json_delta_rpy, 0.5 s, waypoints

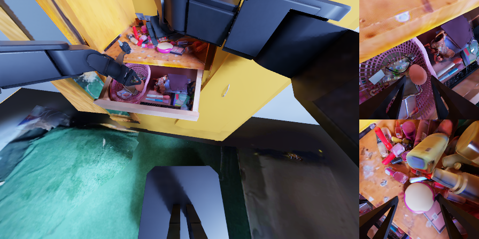R 726 88 40, 56 25 -79, 44 -90 3, 86. L 609 229 -65, 41 -42 -81, -64 -77 7, 52. Base. Camera 217 26 247, 50 0 -87, 0 -100 0

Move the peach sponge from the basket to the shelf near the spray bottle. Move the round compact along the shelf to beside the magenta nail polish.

{"right": {"position": {"x": 5.3, "y": 0.5, "z": -9.8}, "rotation": {"roll": 0.2, "pitch": 0.0, "yaw": -0.2}, "grip": 0.87}, "left": {"position": {"x": 4.7, "y": -0.5, "z": -15.1}, "rotation": {"roll": 0.0, "pitch": -0.1, "yaw": 0.1}, "grip": 0.53}}
